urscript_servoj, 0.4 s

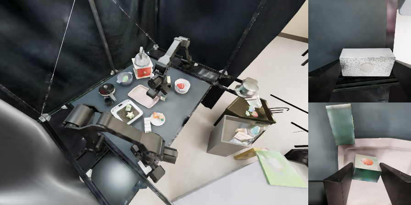R joints 2 129 106 -61 9 -91, -13 -10 39, 14 12 -98, -10 99 11, 35. L joints -59 103 63 -59 11 -52, -256 378 21, 4 24 -97, -99 17 0, 73. Camera -358 434 676, 38 -48 -79, -78 -63 1
servoj([0.0310, 2.2460, 1.8542, -1.0719, 0.1563, -1.5829]) # right
rq_move(152) # right
servoj([-1.0264, 1.8006, 1.1082, -1.0312, 0.1985, -0.9149]) # left
rq_move(39) # left

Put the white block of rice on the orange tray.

servoj([0.0329, 2.2440, 1.8459, -1.0651, 0.1565, -1.5821]) # right
rq_move(110) # right
servoj([-1.0246, 1.8032, 1.1074, -1.0277, 0.2003, -0.9137]) # left
rq_move(80) # left
